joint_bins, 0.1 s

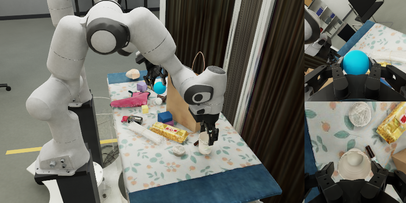R joints -25 26 21 -120 -14 144 136, 584 -297 89, 1 1 -100, -6 100 1, 80. L joints -7 -3 -13 -146 -89 127 136, 417 -59 233, 6 -87 -50, -72 31 -62, 51. Camera 200 -1069 818, 15 82 -55, 98 -18 0

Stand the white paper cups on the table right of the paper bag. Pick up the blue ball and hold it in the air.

121 121 134 124 142 127 111 240 128 128 128 128 127 128 129 153
